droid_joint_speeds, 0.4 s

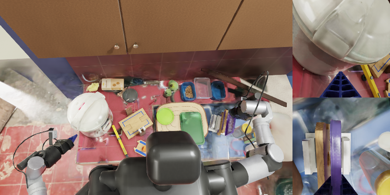R joints -23 -68 13 -69 -68 73 -76, 360 -545 124, 19 -7 -98, -37 -93 0, 12. L joints 37 53 32 -96 120 56 132, 276 460 212, 72 -40 -57, -10 -87 48, 0. Camera 8 49 1307, 41 -2 -91, -5 -100 -1

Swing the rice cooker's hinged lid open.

[0.00, 0.01, 0.00, 0.01, -0.01, 0.00, -0.01, 1.00, -0.06, -0.10, 0.01, 0.09, -0.02, -0.06, 0.13, 1.00]
